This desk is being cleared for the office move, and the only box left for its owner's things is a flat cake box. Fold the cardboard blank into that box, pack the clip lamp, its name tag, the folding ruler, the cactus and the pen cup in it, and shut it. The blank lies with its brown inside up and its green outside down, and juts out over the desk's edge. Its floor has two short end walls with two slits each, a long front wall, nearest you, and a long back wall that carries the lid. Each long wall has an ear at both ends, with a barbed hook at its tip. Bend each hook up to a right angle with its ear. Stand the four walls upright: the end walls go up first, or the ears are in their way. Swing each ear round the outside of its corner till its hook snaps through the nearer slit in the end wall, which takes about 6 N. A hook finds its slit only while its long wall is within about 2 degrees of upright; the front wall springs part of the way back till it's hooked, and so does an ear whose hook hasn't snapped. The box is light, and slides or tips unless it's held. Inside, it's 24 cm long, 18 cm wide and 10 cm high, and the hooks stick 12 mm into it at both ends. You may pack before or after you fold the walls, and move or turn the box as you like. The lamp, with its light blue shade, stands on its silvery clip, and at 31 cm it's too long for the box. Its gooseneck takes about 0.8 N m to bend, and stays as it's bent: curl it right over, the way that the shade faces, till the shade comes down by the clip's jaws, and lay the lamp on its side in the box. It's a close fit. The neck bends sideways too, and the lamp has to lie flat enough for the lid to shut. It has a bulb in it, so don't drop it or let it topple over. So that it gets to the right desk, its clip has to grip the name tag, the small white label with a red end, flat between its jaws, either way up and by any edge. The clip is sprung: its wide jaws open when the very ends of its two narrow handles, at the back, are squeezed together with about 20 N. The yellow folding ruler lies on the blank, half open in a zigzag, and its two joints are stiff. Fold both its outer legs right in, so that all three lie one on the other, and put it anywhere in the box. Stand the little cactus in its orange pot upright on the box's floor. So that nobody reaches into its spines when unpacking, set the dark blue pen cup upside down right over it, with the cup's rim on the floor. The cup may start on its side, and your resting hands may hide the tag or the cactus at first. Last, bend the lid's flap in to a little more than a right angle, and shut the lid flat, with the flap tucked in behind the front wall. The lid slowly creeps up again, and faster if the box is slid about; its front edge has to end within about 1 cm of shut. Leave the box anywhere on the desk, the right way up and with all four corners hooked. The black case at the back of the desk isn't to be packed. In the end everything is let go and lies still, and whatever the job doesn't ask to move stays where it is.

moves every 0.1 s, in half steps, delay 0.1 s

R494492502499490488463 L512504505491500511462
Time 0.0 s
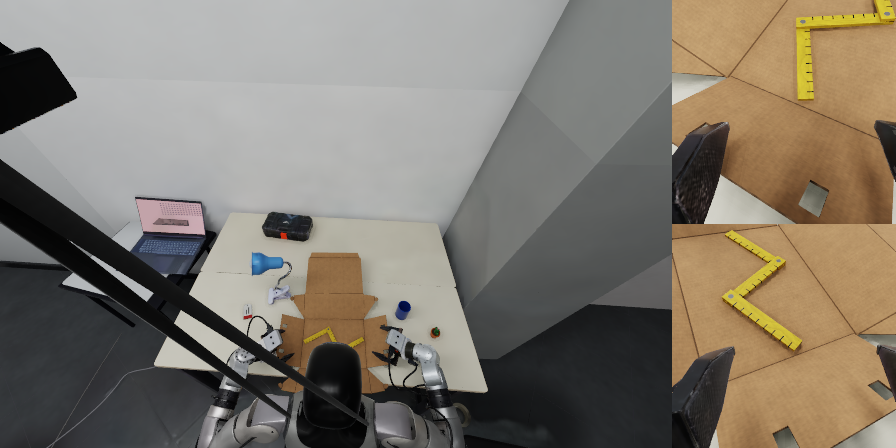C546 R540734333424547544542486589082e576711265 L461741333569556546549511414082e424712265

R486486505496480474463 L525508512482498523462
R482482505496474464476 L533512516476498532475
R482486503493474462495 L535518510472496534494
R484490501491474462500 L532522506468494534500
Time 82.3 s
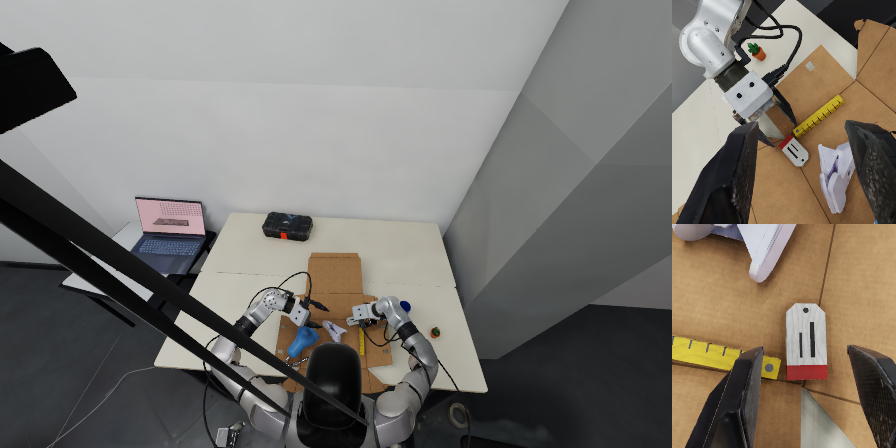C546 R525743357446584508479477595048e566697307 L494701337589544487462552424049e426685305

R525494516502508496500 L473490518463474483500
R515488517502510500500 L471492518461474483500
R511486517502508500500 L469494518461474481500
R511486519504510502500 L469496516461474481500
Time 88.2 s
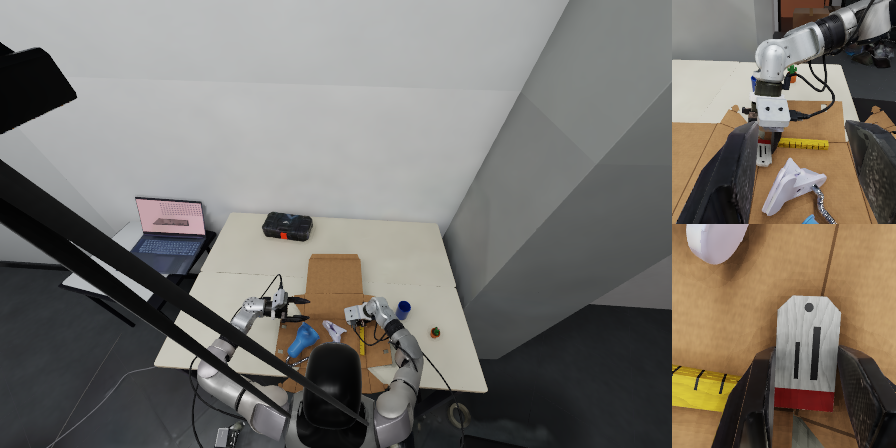C546 R522755361457589511480479596034e557700311 L481699344599514505505500400049e421686297

hold
hold
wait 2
R502480498498500502490
R502458498496500506490
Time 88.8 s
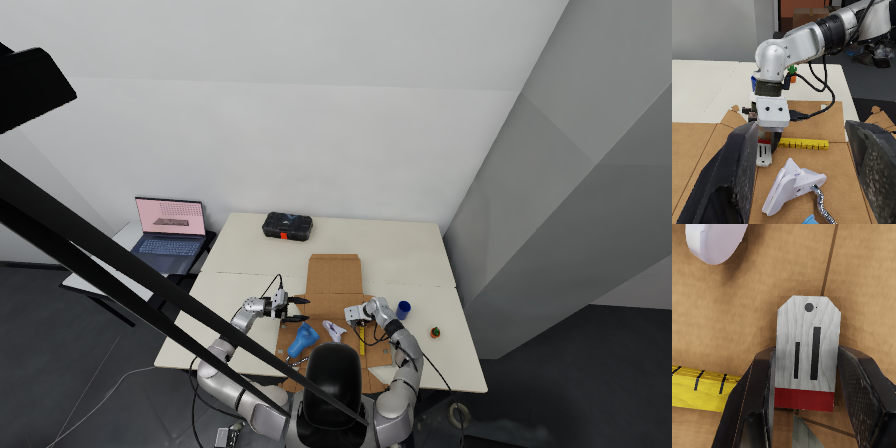C546 R522755361457590511481479596034e557700311 L481699344599514505505500400049e421686297

R496430498494498522490
R486408503492498537490
R479416509498496534490
R474418504498496536490
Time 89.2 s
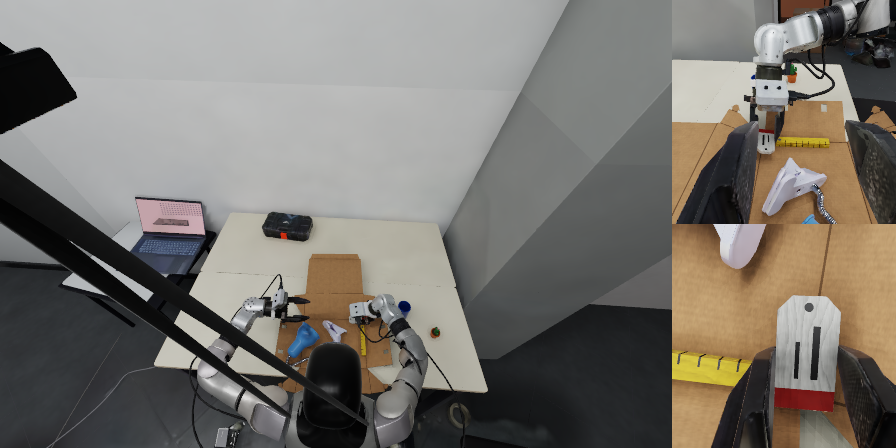C546 R524746360446584505486485598034e560698310 L481699344599514505505500400049e421686297

R470416498497496542490
R461404489493498551490
R455404481494498553490
R450408477493496551490 L508502499
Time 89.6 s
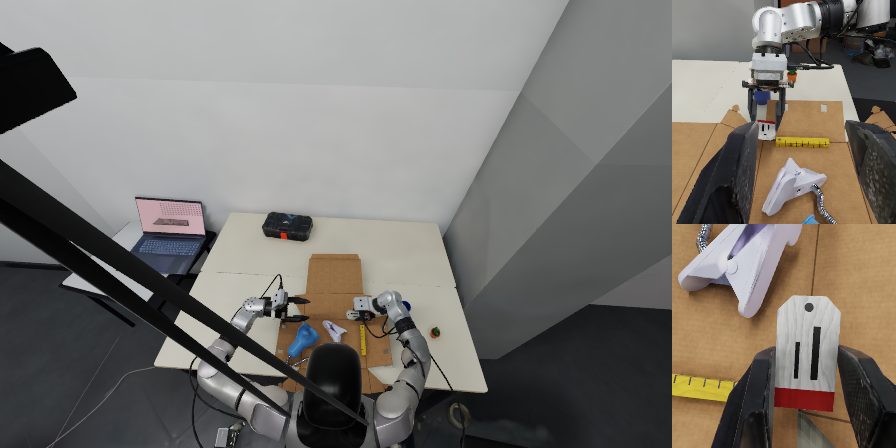C546 R521737358431572501489488599034e562698310 L481699344599514505505500400049e421686297

R448410477494496553490 L516504501
R452414477494496553490 L522508500
R456416477494498553490 L526510498
R456416477493498551490 L526512498
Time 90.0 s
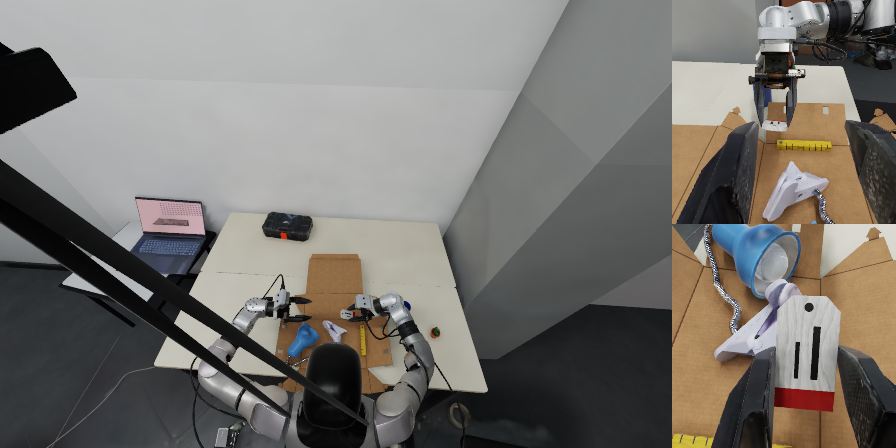C546 R513727353413550497492494599034e564699307 L483700345599513506506500400049e421686297

R461420481495498546490e508500493 L524512498
R469432488498498536490e506494498 L518510499
R475444490500498530490 L516508499
R475450490502498526490 L514506499
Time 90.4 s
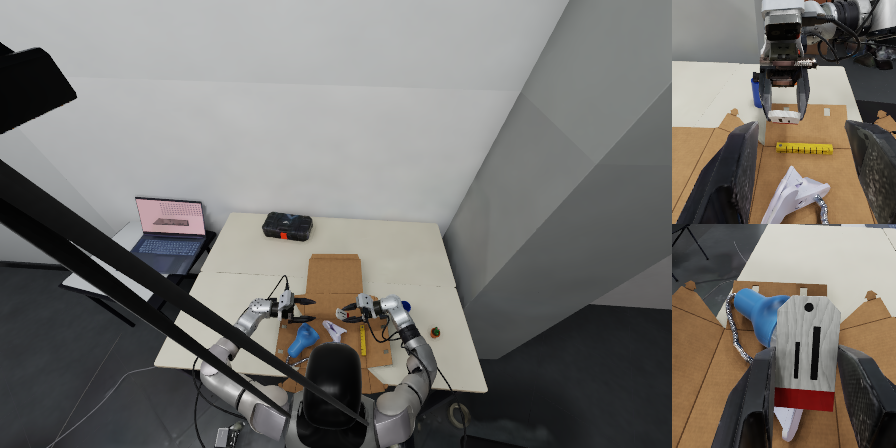C546 R508718349405529494493499600034e566701305 L486701345599513506506500400049e422687298

R479452491502498524490 L514506497
R482454495503500522490 L512506497
R484458499503500520490 L512504497
R486462497503500518490 L510504497
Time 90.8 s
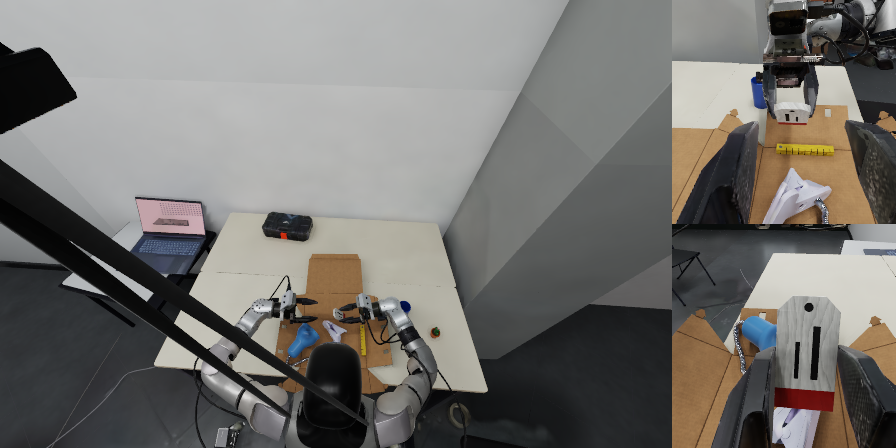C546 R505714347402518493493501600034e566702304 L488701345599513506506500400049e422688299

R490466501505500512490 L514506497
R492472501507500508490 L518508499
R494476504506500506490 L520508499
R496476504508500505490 L514506497
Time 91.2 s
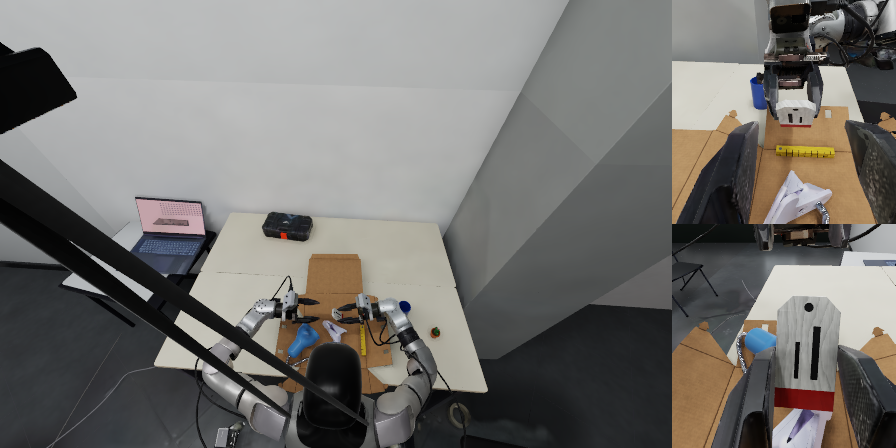C546 R504713346401515493493502600034e566702304 L490702345599513506506500400049e423688299

R496476504506500506490 L508504497
R496476504506500506490 L506504498
R496480504506500506490 L506504498
R498486502504500504490 L504502498
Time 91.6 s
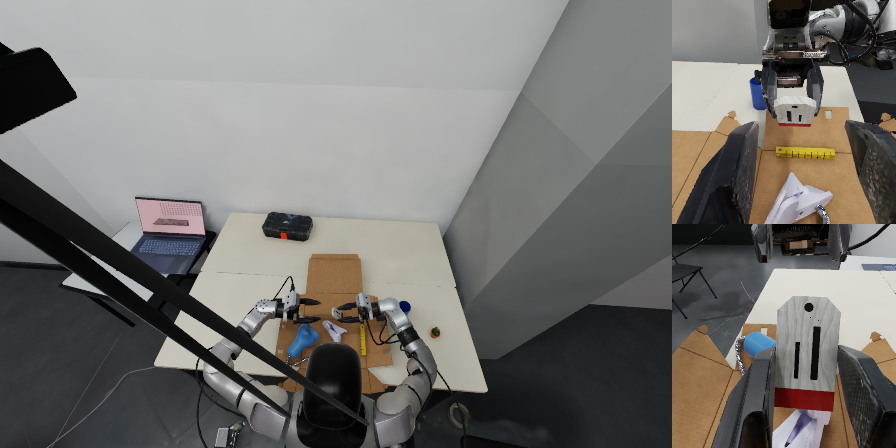C546 R504712347401513493493501600034e566702304 L490702345599513506506500400049e423689300

R498492500 L504502498
L504502498
hold
hold
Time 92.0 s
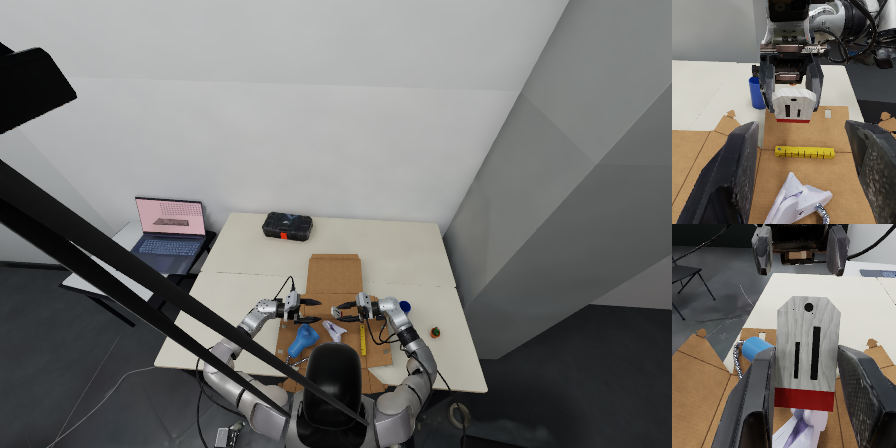C546 R504710347401512493493499600034e566702304 L491702345599514505505500400049e423689300

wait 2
L522502502502502504500
L538506505503502508500
L534506504501502508500
L526510504499500508500
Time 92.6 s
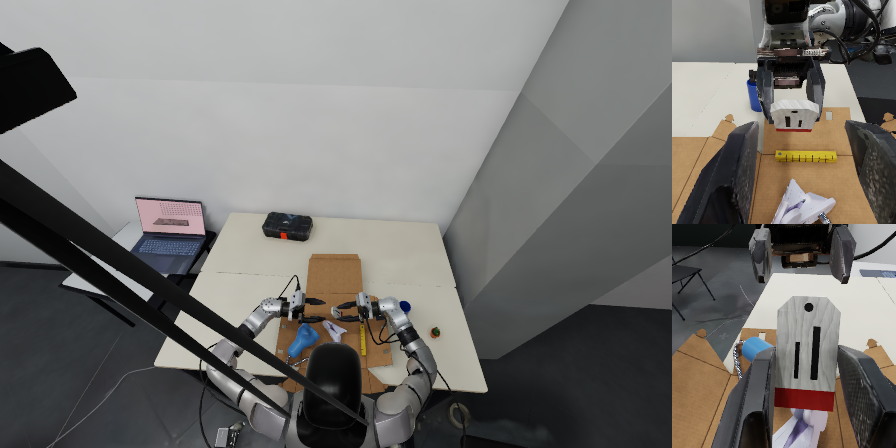C546 R504710347401512493493499600034e566702304 L495703345599516504504502400049e424689302

L526508504
L526508504500502504500
L520506503
L516506503
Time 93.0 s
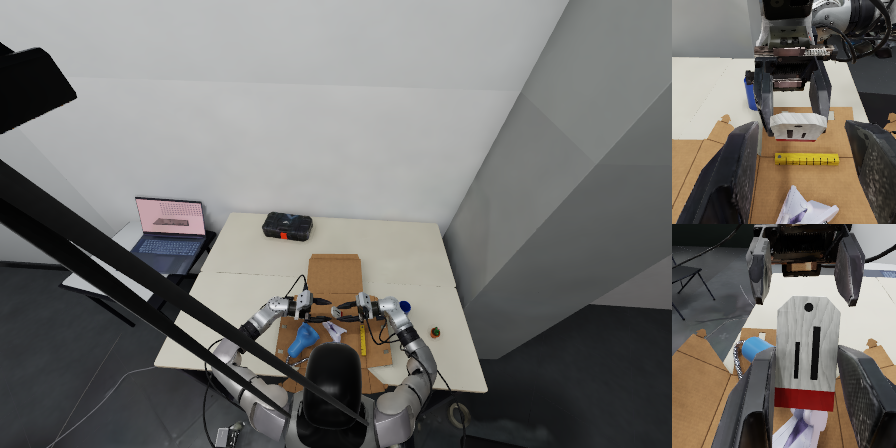C546 R504710347401512493493499600034e566702304 L500704345598519503503502400049e426690305

L516504503
L512502501
L512502499
L512502499
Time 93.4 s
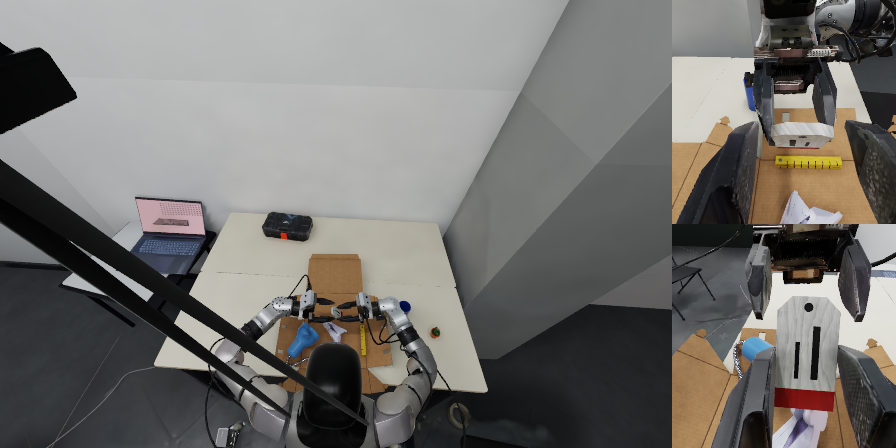C546 R504710347401512493493499600034e566702304 L502705346598520503503501400049e428690306

L516502499
L510500499
L506500500
hold
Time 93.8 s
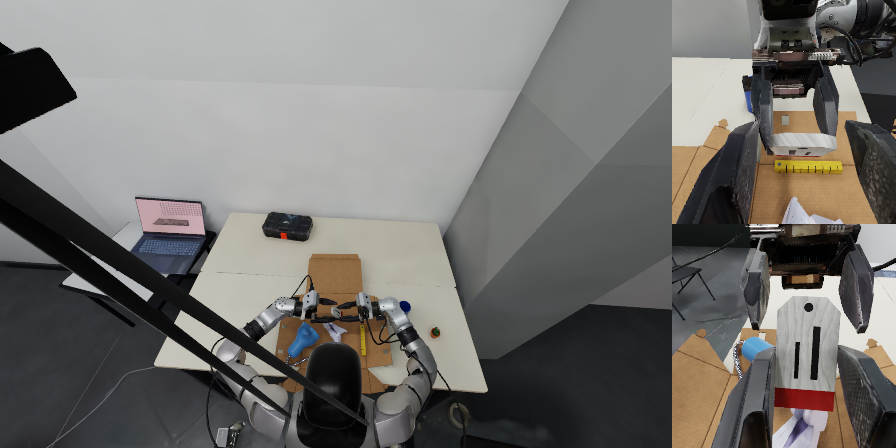C546 R504710347401512493493499600034e566702304 L504705346598519503503501400049e428691307

hold
hold
L502498500500500500460
L500498500500500500460
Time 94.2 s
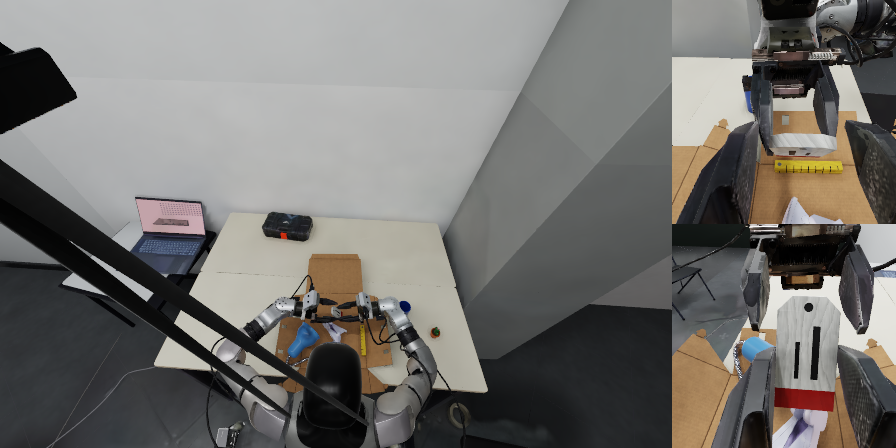C546 R504710347401512493493499600034e566702304 L504705346598519503503501400036e428691307

L500500500500500500464
L500500498500500500467
L500500500500500500467
L500500498500502500467
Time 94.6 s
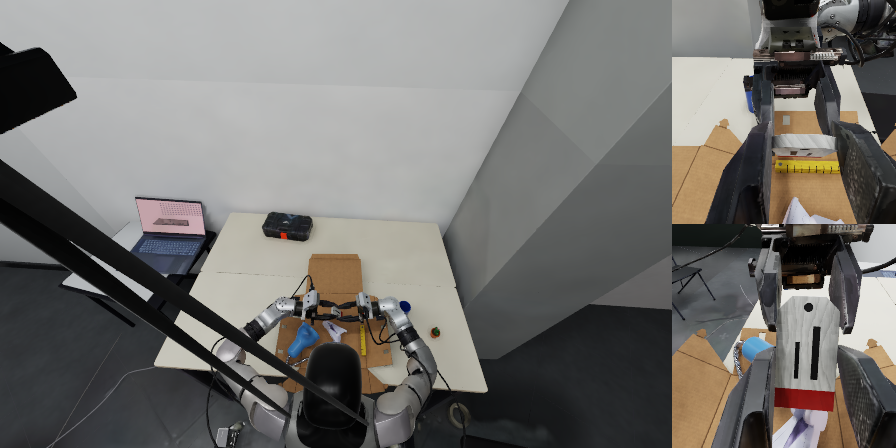C546 R504710347401512493493499600034e566702304 L504705346598519504504501400033e428691307

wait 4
R500502500502500500517
R500502500502500500517
R500500500500500500515
hold
hold
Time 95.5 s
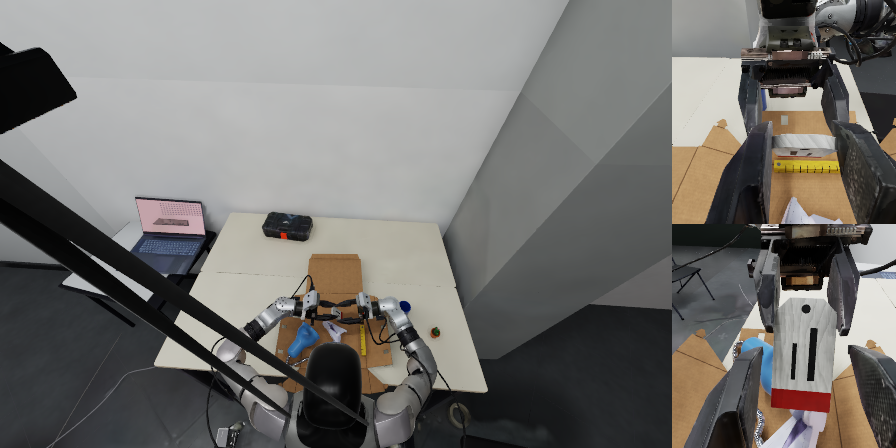C546 R504710347401512493493499600049e566702304 L504705346598520503503501400033e428691307

hold
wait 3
R526498502
R554496504
R564504498502506496533
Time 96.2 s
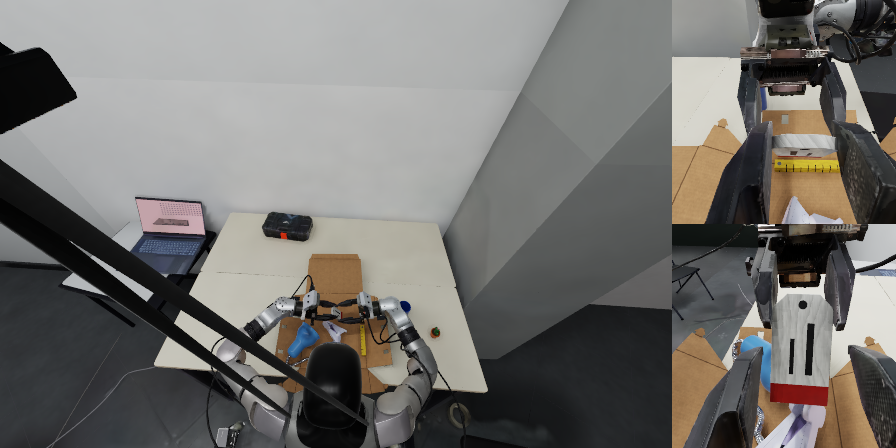C546 R507710347401513494494499600049e568702303 L504705346598520503503502400033e428691307

R557516490500512494533
R538534475499522486520
R524544472501530484500
R516552467501534480500
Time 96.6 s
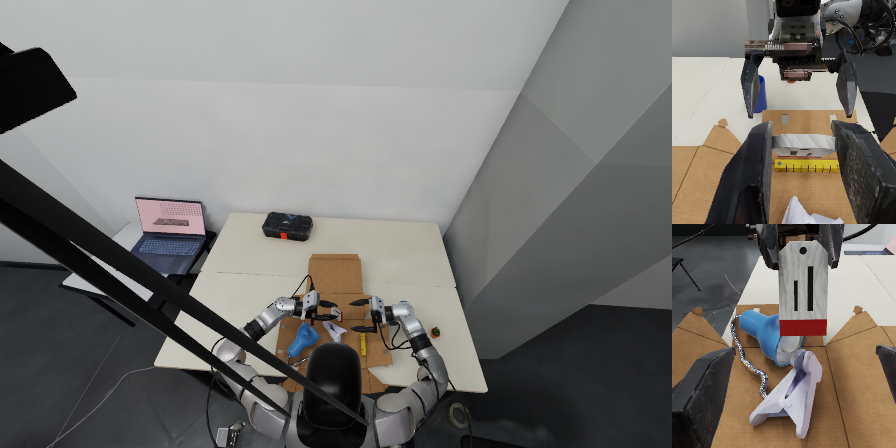C546 R516715345402520504505501600082e573701297 L504705346598520503503502400033e428691307

R510552467501534482500
R512554467501534480500
R514554467501536480500
R514554469502536478500
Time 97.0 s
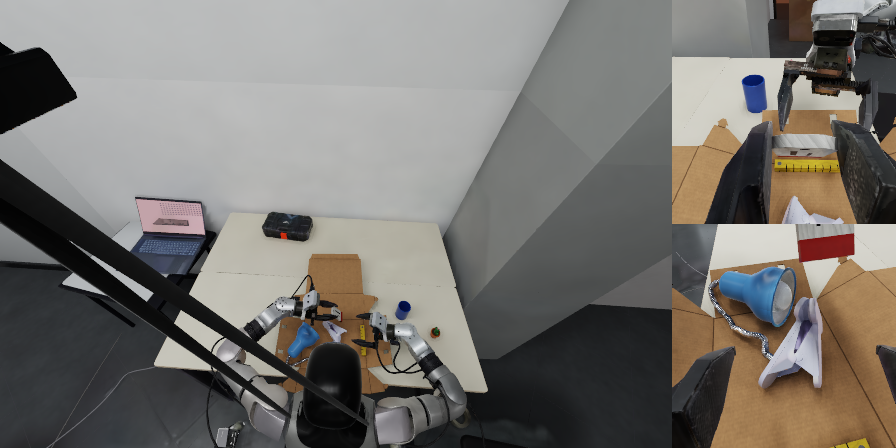C546 R521728338410534528529500596082e580698283 L504705346598520503503502400033e428691307

R512554471502536478500
R501554480503532480500 L498508504501486510490
R493558486501530480500 L498518506501472518490
R478560498497526482500 L496526504500464526490
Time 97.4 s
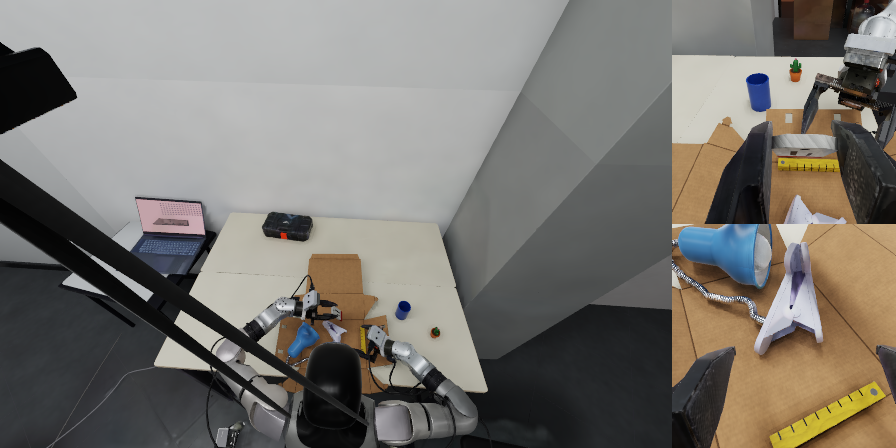C546 R522736335423543546549494587082e581698277 L504706347597524511510503401033e427689306

R466564502495522484500 L498528502498462528490
R459562509495520486500 L498528502498462526490
R462558509495518486500 L498528500498466524490
R472550504495512486500 L496524500497474520490
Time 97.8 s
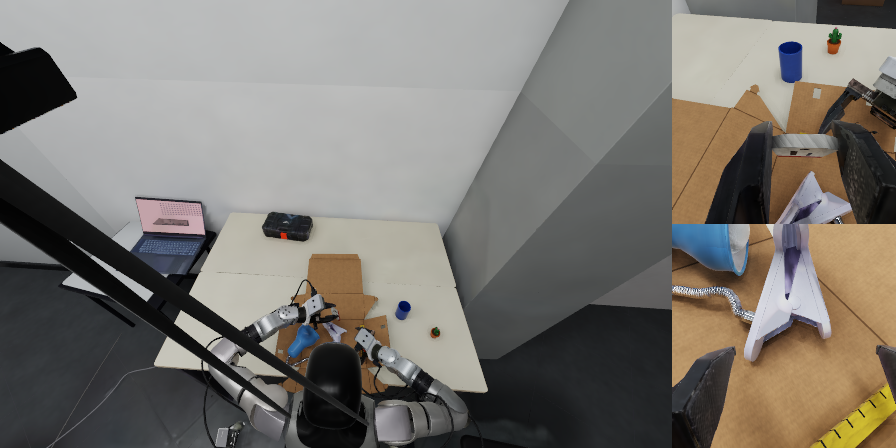C546 R516744338431548555558492581082e579704279 L504709348589536529529507404033e426686304

R486534497495506490500 L492526503498470522490
R497522492498502494500 L490530505496464524490
R501512492 L490534503496460528490
R497506492 L492536501496460528490
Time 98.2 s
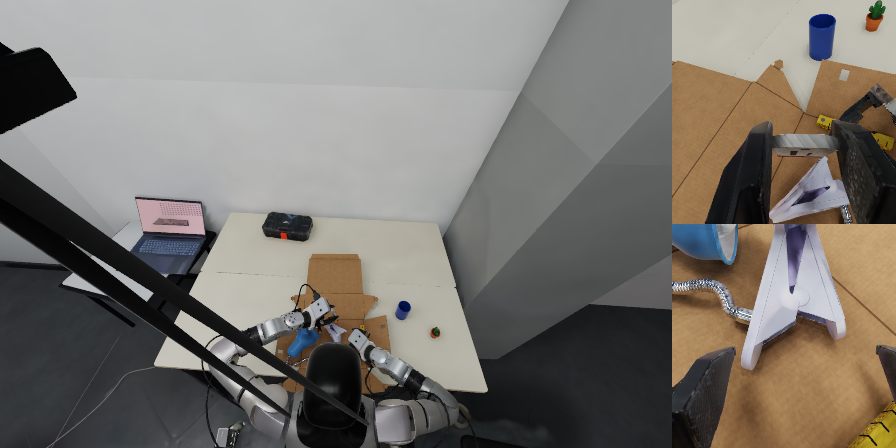C546 R513748339436552557561489578082e576708282 L504712349574548548548513413033e427684306

R497506490 L490536499496464528490
R497506490 L488534499496466526490
R495504492 L488528501496472522490
R496500496 L488528501495474520490
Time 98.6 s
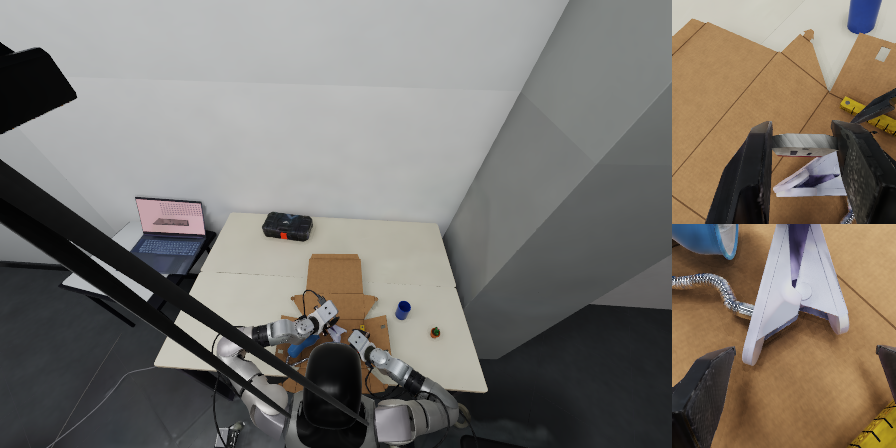C546 R513749338436552557561490578082e576708282 L503716350556557560561520424033e432684311

R498500496 L488526501498472522490e532516528
L488524501498472522490e534516528
L490516501499482514490
L488508505499490508490
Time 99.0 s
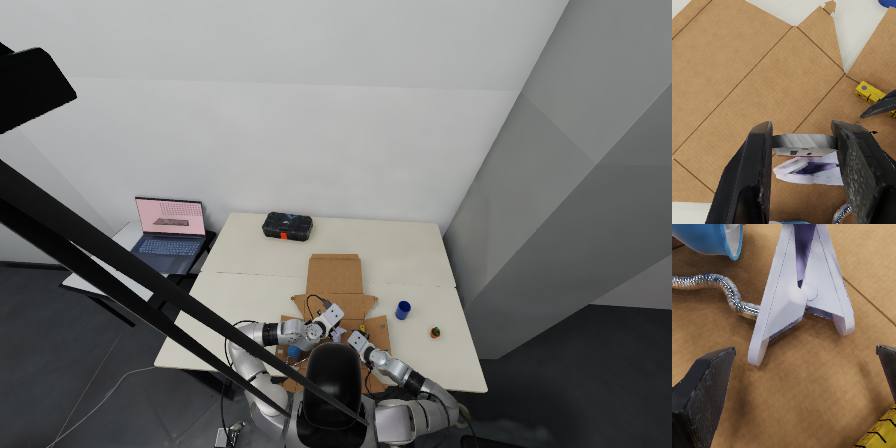C546 R513749337436552556561490579082e576708281 L503719349543562566568526431033e436685315

L492506503
L496506500
L496504500
L496504500
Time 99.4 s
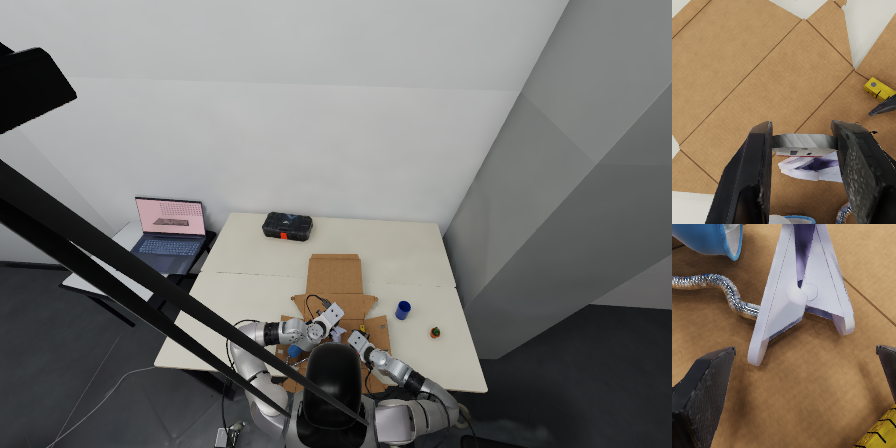C546 R513749337436552556561490579082e576708281 L502720350540563567569527433033e437686316

hold
hold
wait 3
R493508509508500503500
R485516513515498507500
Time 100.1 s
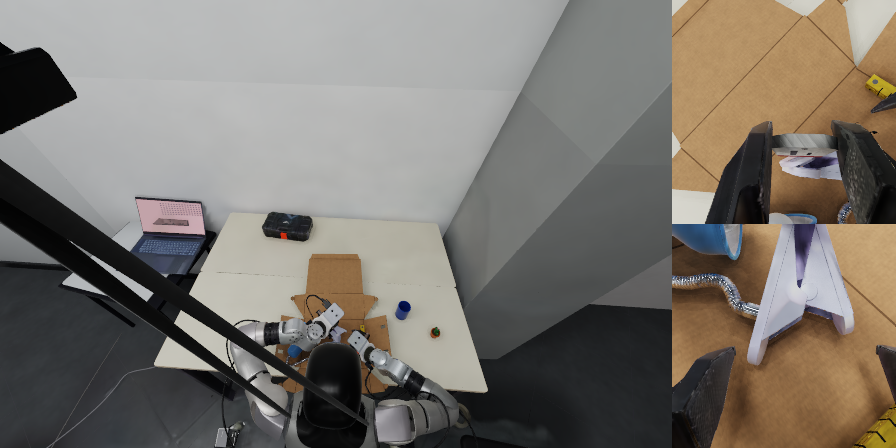C546 R513749338436551557561489579082e575709281 L502720350539563567569527433033e437686316

R487516513512498505500
R489514511506498502500
R487510509
R483510511
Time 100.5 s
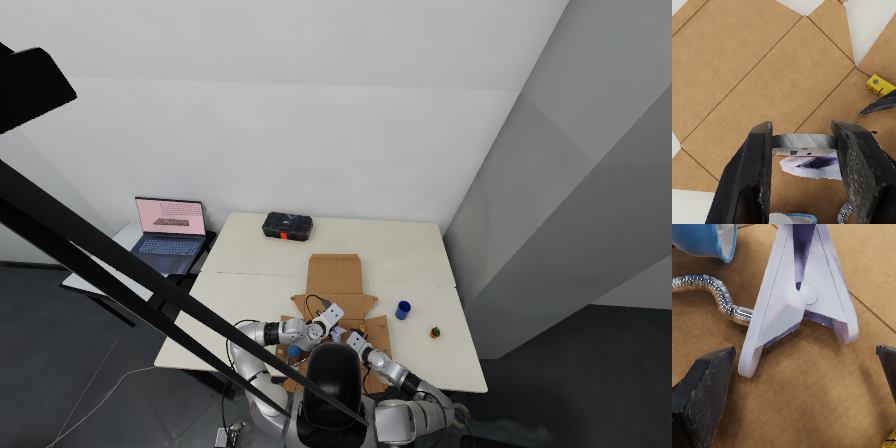C546 R511751340435546560562486578082e574712281 L502720350539563567569527433033e437686316

R488508507
R490510507
R490508507
R487508509
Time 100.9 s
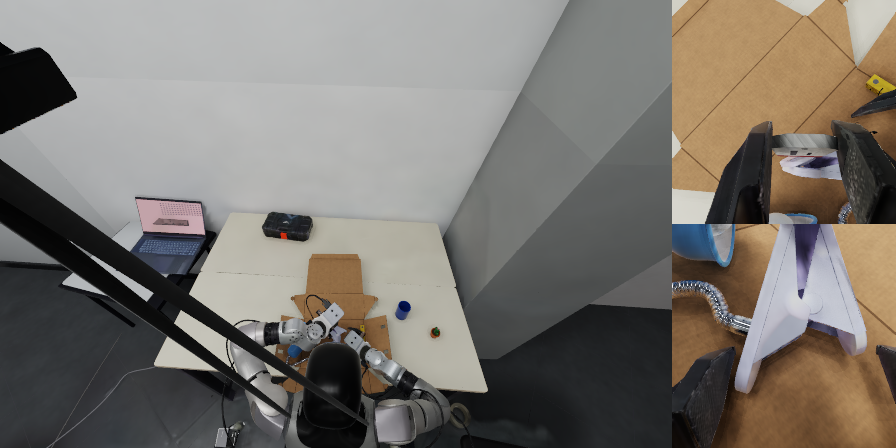C546 R509752342435546560562486578082e572714283 L502720350539563567569527433033e437686316

R488508507
R492506505
R496504500
R496502500
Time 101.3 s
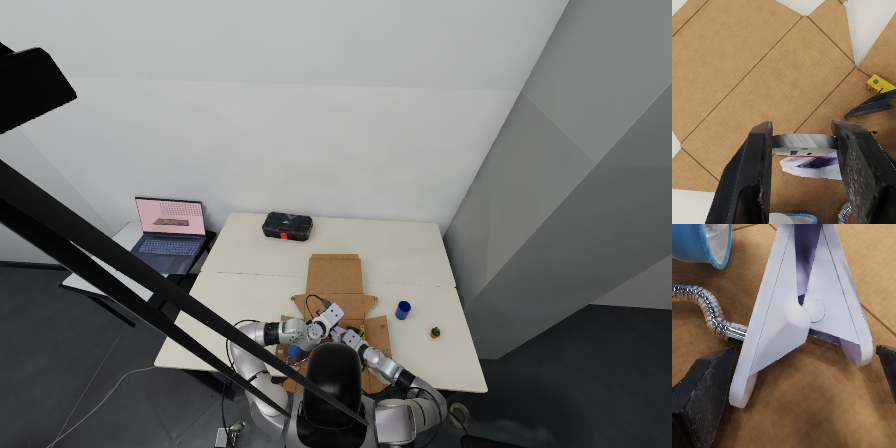C546 R508753343435546560562486577082e571715284 L502720350539563567569527433033e437686316

R494500500
R496500498
R496500498
hold
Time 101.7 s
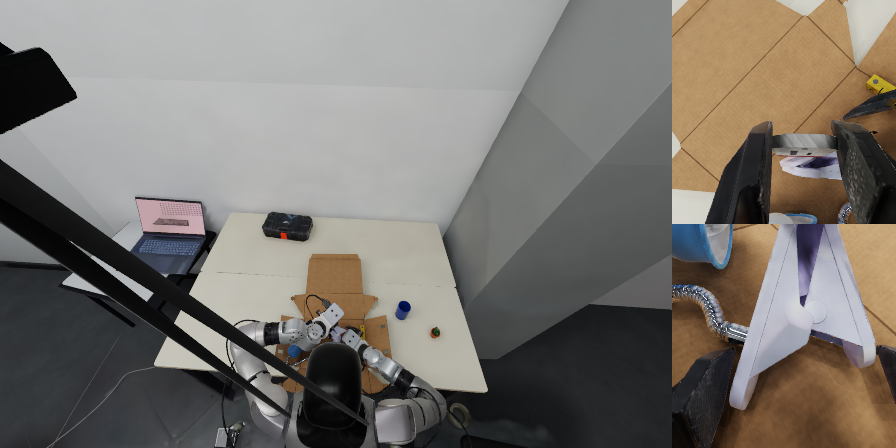C546 R507753343435546560561486578082e570715284 L502720350539563567569527433033e437686316

R498500500500498500463
R500500500500500500463
R500500502500500500476
R500498500500500502479
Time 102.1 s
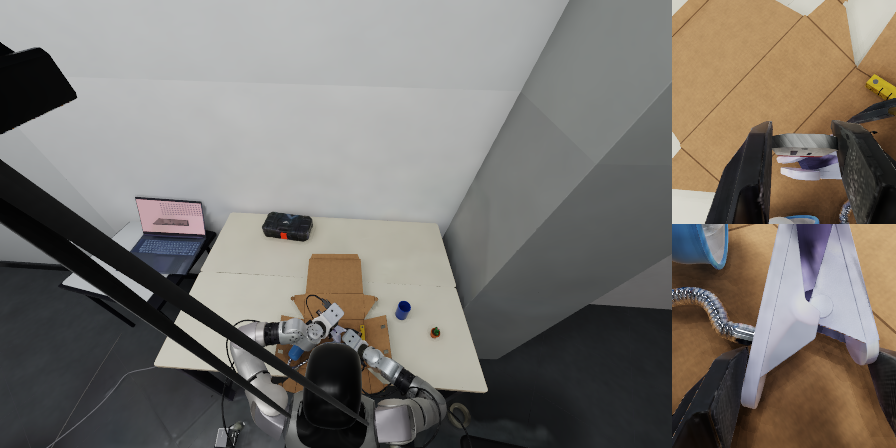C546 R507754343434547559561486578065e570715284 L502720350539563567569527433033e437686316

R498498500500500502481
R500500500500500502484
R500500500500500500484
R500498500500500500484
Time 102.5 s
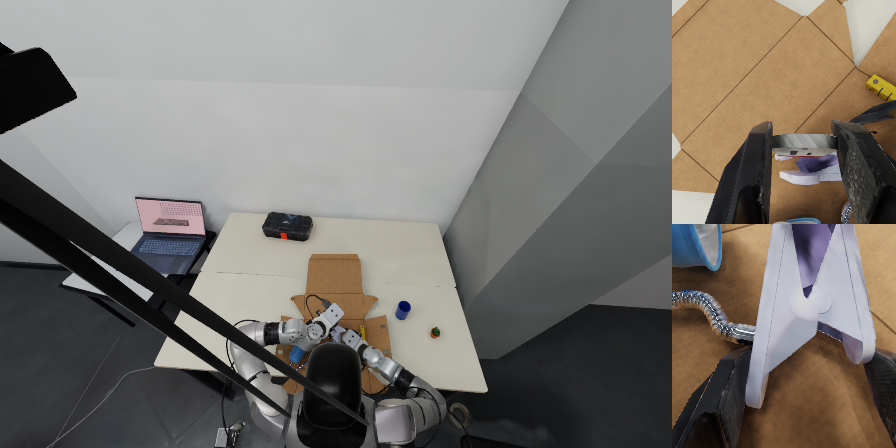C546 R507754343434546559561486578062e570715284 L502720350539563567569527433033e437686316

hold
hold
R500500498500504502490
R500500498498508502490
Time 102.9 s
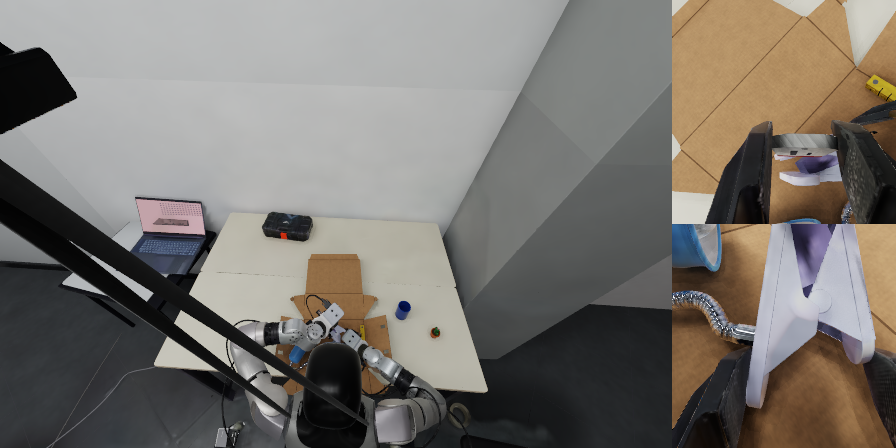C546 R507753342434546559561487578061e570715284 L502720350539563567569527433033e437686316

R500502496498510504490
R500502496496510504490
R500502496496510504487
R500502496496512504489
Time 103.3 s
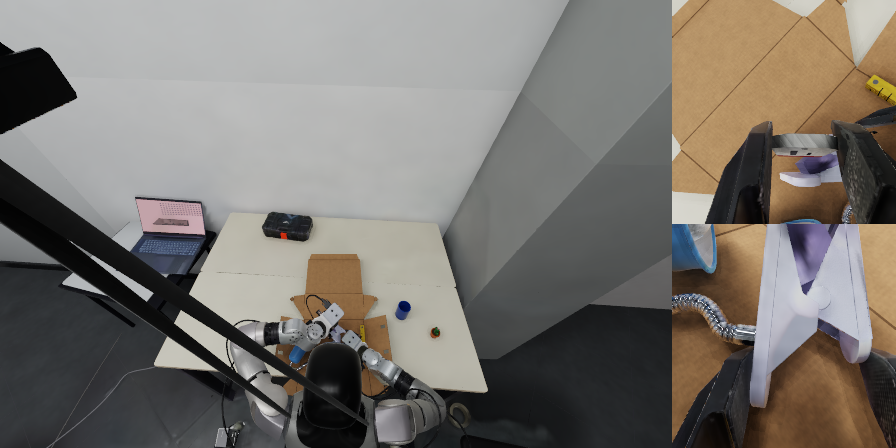C546 R507754342437546563566489575056e570716283 L502720350539563567569527433033e437686316

R500502496496512504490
R500502496496512506491
R500500498498508504492
hold
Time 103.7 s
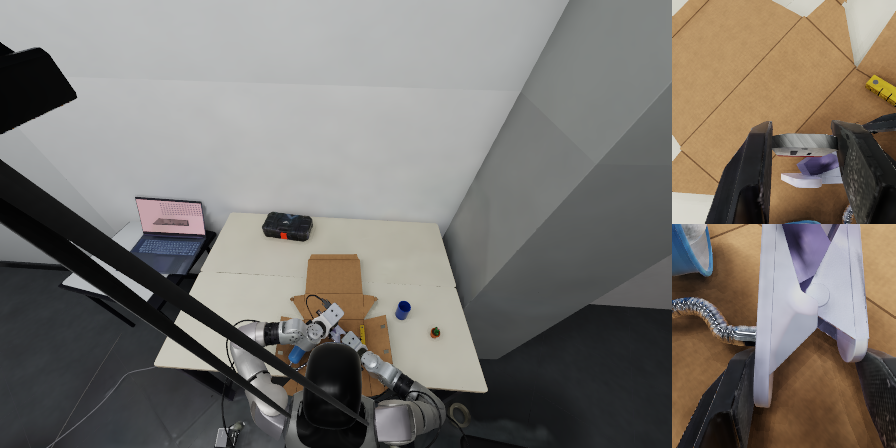C546 R507754341439546565569491571053e570717281 L502720350539563567569527433033e437686316

hold
hold
hold
L493502492510490495490
L485502487517480491490
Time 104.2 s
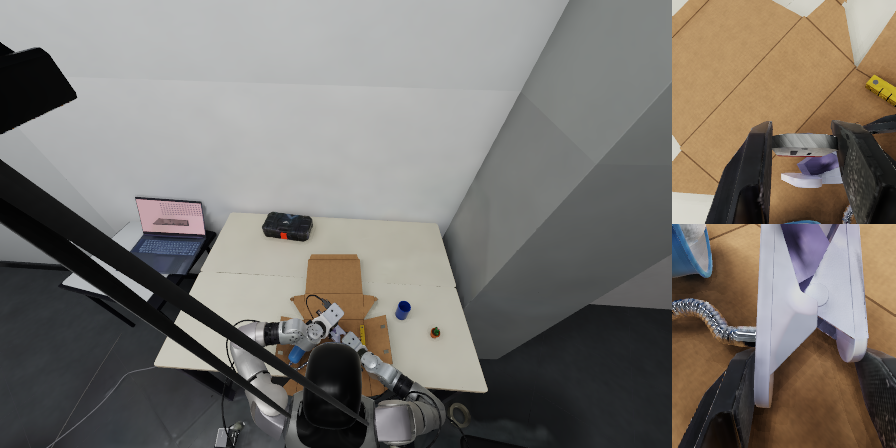C546 R507754341440545565570492571053e569717281 L501720350538563567570528434033e437686315

L487512491515484491490
L492516505512492493490
L497526512506498498490
L499532512
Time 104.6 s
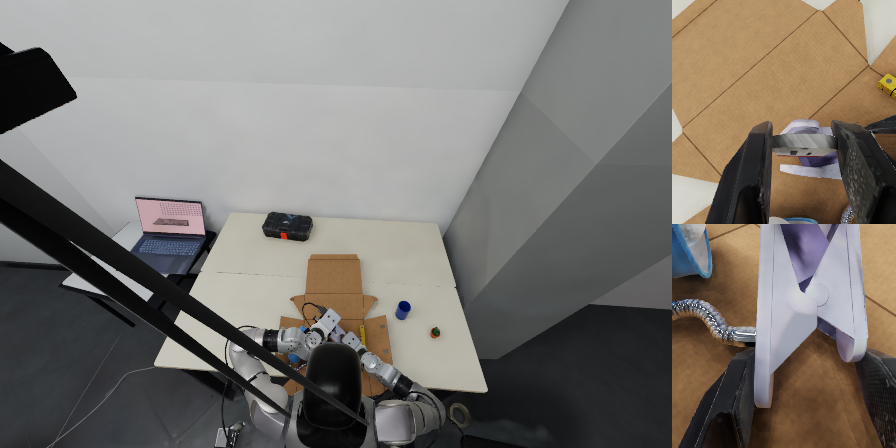C546 R507754341440545566571492570053e569717281 L499725349535558573576528442033e435692314

L499534512
L499534512
L501530510
L501526510
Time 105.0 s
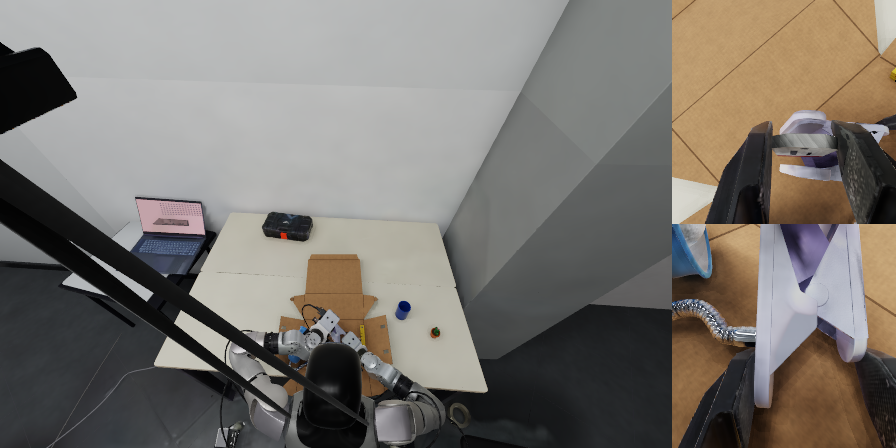C546 R507754341440545566571492570053e569717281 L498731351534558574577528442033e435695312

L502522506
L504512504
L504510502
L504510502
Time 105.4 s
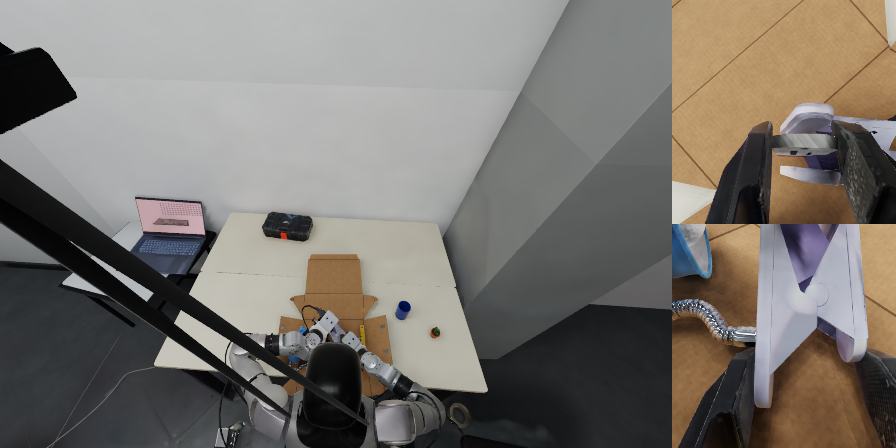C546 R507754341440545566571492570052e569717281 L498734352534558574577528442033e435697312

L502514504
L504514504
L504512502
L504506500
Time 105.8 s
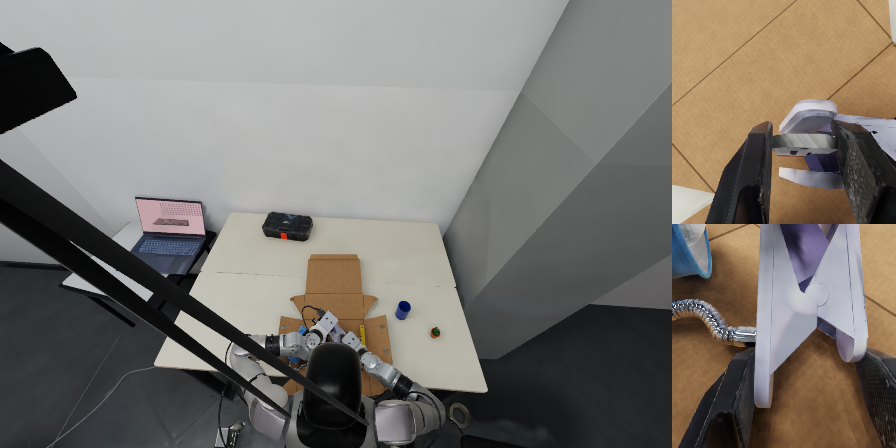C546 R507754341440545566571492570052e569717281 L498736353535557574577528442033e435698311

L502504500
hold
hold
hold
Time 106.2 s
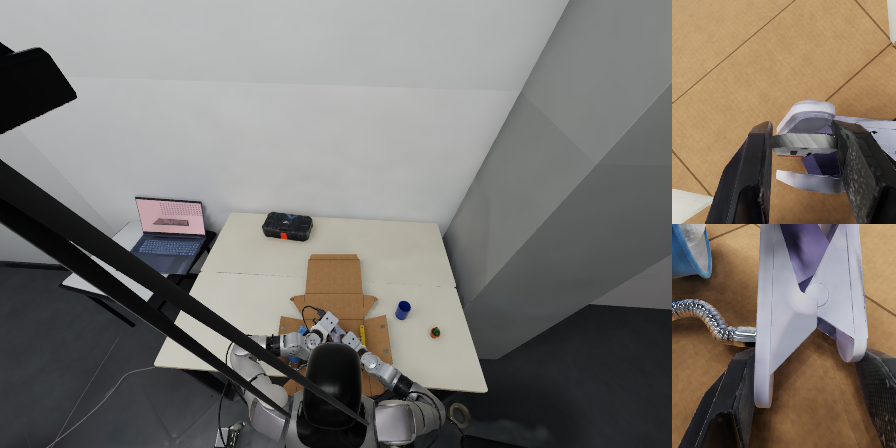C546 R507754341440545566571492570052e569717281 L498737353535557574576528442033e435698311

hold
hold
hold
R498500500502494498514 L498502496502494498490
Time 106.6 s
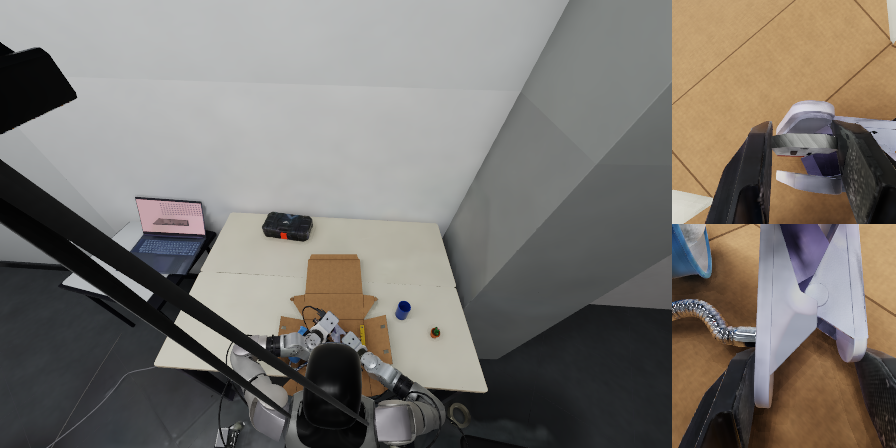C546 R507754341440545566571492570052e569717281 L498737353535557574576528442033e435699311

R498500502504488496500 L494504494504488496490
R498500500503482492500 L494500496506482494490
R502504500503480490500 L498496496507482491490
R502506498503480490500 L498500494505484492490
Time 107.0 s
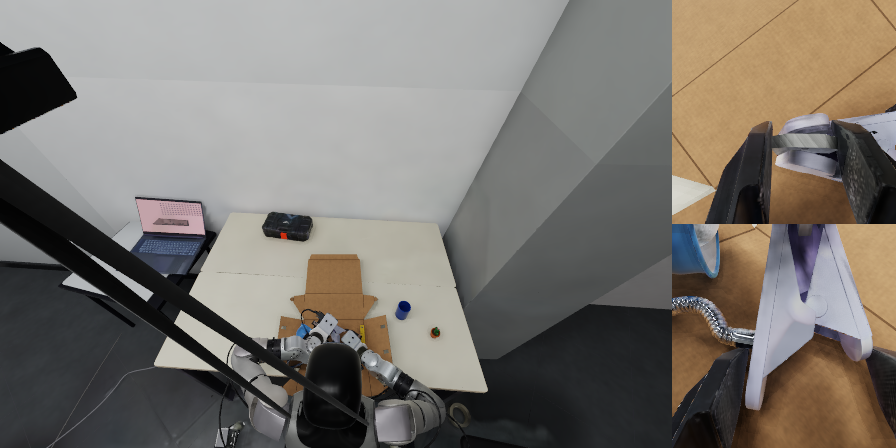C546 R507753342437545563566489574066e570716283 L497738353530555578581528449033e435701311

R502506500503482490500 L495502492505484490490
R502506500501488492516 L497502492502490494490
R504506498500494496516 L499504492
R504506498498496498510 L502504494
